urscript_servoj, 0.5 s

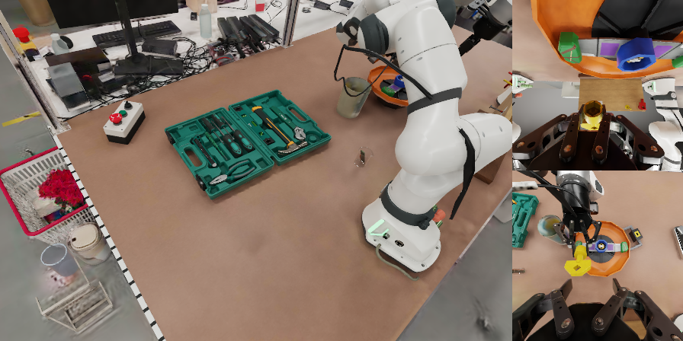R joints 4 -18 63 -133 1 134 60, 231 -51 268, 29 3 -96, 11 -99 1, 84. L joints -23 59 -31 -67 -26 77 -53, 307 -3 194, -91 -12 -39, 14 -99 0, 38. Camera -51 1145 757, 46 -46 -76, -63 -77 8
servoj([0.0626, -0.3079, 1.0996, -2.3298, 0.0125, 2.3351, 1.0548]) # right
rq_move(11) # right
servoj([-0.3934, 1.0215, -0.5453, -1.1609, -0.4557, 1.3352, -0.9164]) # left
rq_move(144) # left

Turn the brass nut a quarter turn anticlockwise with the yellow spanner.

servoj([-0.1243, -0.2395, 1.3147, -2.2687, -0.1740, 2.3825, 1.2226]) # right
servoj([-0.3938, 1.0207, -0.5447, -1.1617, -0.4557, 1.3360, -0.9164]) # left
rq_move(255) # left
